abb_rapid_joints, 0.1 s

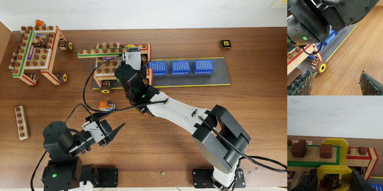R joints 48 115 77 17 41 16, 450 91 196, 96 9 -28, 9 -100 -3, 36. L joints 7 25 22 -22 58 34, 195 131 224, 59 -77 -22, -80 -55 -22, 53. Camera 60 36 785, 36 1 -93, 0 -100 -1
T_ROB_R: MoveAbsJ [47.8,115.3,77.3,16.8,40.6,16.4], vmax, fine, tool0;
T_ROB_R: g_MoveTo 35.9;
T_ROB_L: MoveAbsJ [6.8,25.2,22.0,-21.6,57.6,34.2], vmax, fine, tool0;
T_ROB_L: g_MoveTo 52.9;

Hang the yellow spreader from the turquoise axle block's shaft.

T_ROB_R: MoveAbsJ [47.7,115.3,76.9,18.1,38.5,16.3], vmax, fine, tool0;
T_ROB_R: g_MoveTo 0.0;
T_ROB_L: g_MoveTo 53.0;
